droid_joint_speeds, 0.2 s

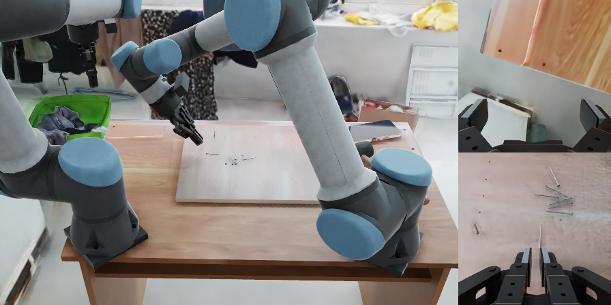R joints -187 -55 88 -92 -110 140, 314 133 63, -5 -59 -81, -99 -5 10, 10. L joints -139 -106 125 -109 -90 65, 367 404 211, 0 -1 -100, -94 -33 0, 85. Camera -791 -2 837, 80 3 -60, 4 -100 0

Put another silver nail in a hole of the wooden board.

[0.00, 0.00, 0.02, -0.02, -0.01, -0.01, 0.89, 0.00, 0.00, 0.00, 0.00, 0.00, 0.00, 0.00]
